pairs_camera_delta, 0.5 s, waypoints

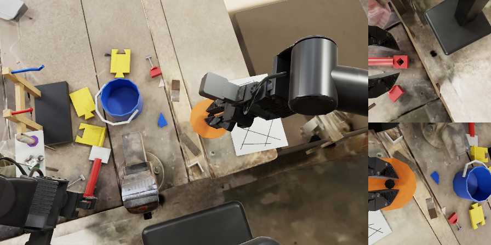R 72 -18 821, -41 12 91, 25 -94 24, 19. L -270 205 810, 1 22 98, -98 -20 6, 43. Camera 890, 0 -25 -97

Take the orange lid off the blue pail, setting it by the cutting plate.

R: position x=+79 y=+24 z=+11 rotation rx=+0.1 ry=-0.5 rz=+0.2 grip=-19 | L: position x=+0 y=+0 z=+0 grip=-1
